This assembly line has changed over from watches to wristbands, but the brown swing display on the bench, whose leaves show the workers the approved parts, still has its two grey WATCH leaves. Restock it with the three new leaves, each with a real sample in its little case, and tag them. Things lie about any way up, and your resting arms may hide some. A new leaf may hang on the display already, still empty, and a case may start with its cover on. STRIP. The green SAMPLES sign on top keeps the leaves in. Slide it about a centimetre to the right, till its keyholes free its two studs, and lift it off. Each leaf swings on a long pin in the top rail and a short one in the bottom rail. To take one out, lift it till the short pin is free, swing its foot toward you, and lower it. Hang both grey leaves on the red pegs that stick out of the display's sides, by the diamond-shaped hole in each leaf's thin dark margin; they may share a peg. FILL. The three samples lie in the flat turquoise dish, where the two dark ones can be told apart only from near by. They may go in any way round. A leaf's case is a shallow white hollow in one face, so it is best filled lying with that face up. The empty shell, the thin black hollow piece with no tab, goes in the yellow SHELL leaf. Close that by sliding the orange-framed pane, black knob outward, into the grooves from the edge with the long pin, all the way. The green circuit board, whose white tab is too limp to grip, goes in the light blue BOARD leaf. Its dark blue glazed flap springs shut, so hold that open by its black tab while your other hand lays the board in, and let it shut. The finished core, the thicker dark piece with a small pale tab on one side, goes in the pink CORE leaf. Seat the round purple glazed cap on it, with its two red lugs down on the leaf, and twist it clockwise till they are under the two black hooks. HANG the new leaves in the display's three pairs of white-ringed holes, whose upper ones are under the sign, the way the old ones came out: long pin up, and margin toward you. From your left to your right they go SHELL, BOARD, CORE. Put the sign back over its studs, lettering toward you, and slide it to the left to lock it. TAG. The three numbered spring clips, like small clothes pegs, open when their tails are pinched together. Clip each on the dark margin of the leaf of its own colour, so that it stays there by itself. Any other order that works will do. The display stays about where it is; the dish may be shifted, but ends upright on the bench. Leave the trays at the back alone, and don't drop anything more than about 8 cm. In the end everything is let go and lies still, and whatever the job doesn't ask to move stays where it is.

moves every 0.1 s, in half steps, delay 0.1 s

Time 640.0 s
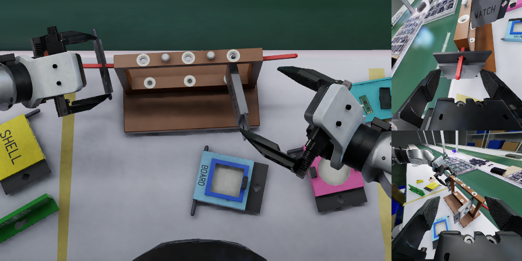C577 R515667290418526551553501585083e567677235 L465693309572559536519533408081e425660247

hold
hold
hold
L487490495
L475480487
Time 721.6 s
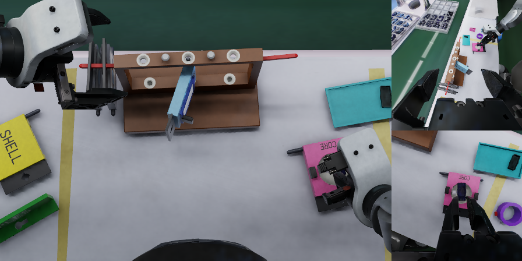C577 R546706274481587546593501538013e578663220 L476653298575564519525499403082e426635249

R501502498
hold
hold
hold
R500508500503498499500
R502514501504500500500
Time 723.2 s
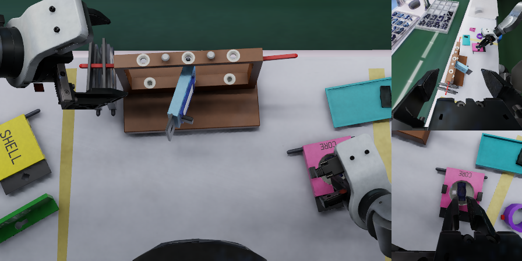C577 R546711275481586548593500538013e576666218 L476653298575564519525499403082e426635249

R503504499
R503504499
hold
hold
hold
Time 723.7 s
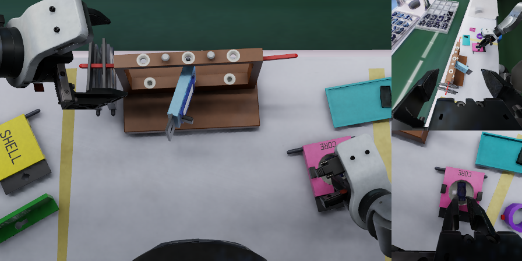C577 R547712275481586548593500537014e576666218 L476653298575564519525499403082e426635249

hold
hold
R500500500500500500514
R500500500500500500510
R500500500500500500506
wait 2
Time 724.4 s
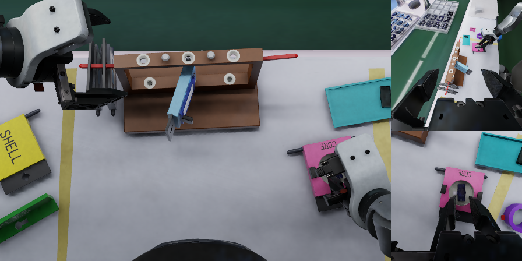C577 R547712275481586548593500537023e576666218 L476653298575564519525499403082e426635249

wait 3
R501492498
R501484498
R501466492
R502448486
R498458488
R494476498
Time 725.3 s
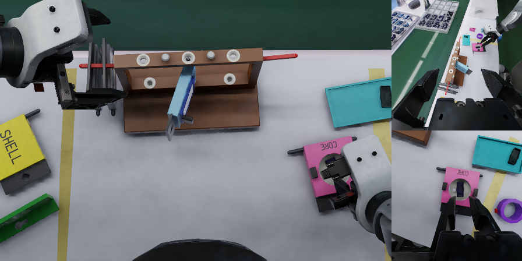C577 R548706272482586547593500537023e577663217 L476653298575564519525499403082e426635249

R493490501
R497494501
R497494501
R497496501
hold
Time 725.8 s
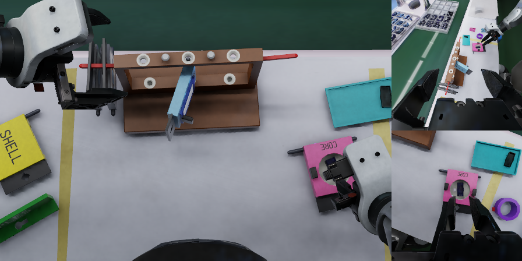C577 R548705273481586548593500537023e578662217 L476653298575564519525499403082e426635249

hold
hold
hold
hold
R498500499501484498540
R498502499502468494540
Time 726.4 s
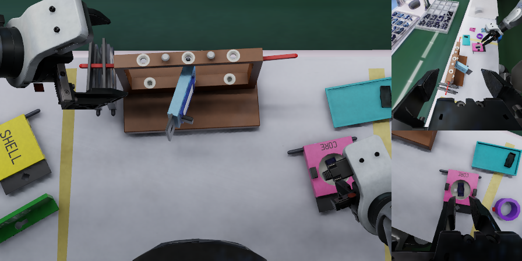C577 R546705272478586547592502539037e578661217 L476653298575564519525499403082e426635249

R504504500505458489540
R506504500505456489526
R504504502504454491513
R501502503506454492500
R501504503505454493500
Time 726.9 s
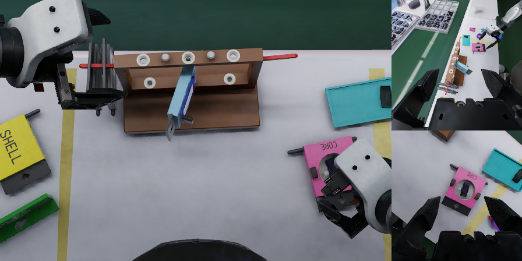C577 R546705271468586539573496568081e580655217 L476653298575564519525499403082e426635249

R503504503505456493500
R503502503506454492500
R504504502506454492500
R504504500503454493500
R504506500503456493500
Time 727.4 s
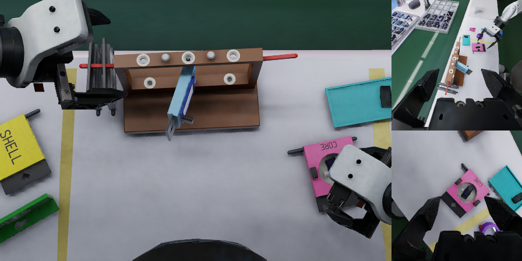C577 R546706271460587529546492589081e581649220 L476653298575564519525499403082e426635249

R504504500504456491500
R504504500504454491500
R507506499504454491500
R508506497501454492500
R509508495502456490500
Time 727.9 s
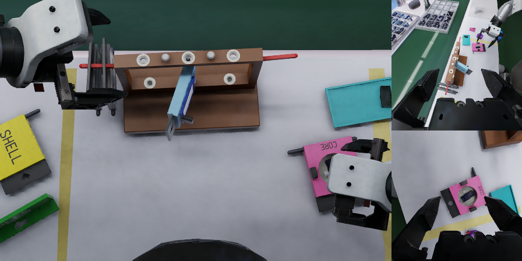C577 R545705271455588517512488598081e581648223 L476653298575564519525499403082e426635249

R508506497502454490500
R507508494502454490500
R506508496501454492500
R507508494499456491500
R509508495501456492500
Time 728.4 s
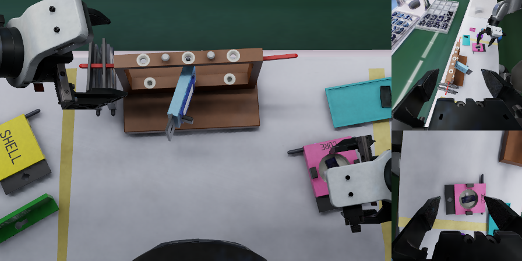C577 R545706270456590503477486596081e580651227 L476653298575564519525499403082e426635249

R509508495502456490500
R508506497502454490500
R508506497502454490500
R508506497502454490500
R508506497502456490500
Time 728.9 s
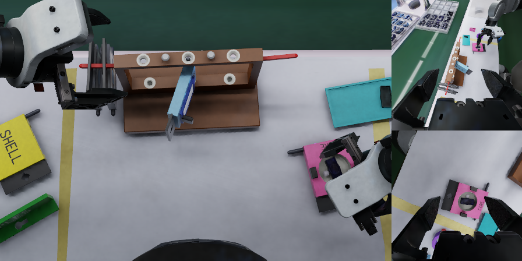C577 R545706270462592491444485582081e579655233 L476653298575564519525499403082e426635249

R507504499502456490500
R508506497501456492500
R505506498501454492500
R505504498501454492500e491492533
R507504499502454490500e491486533
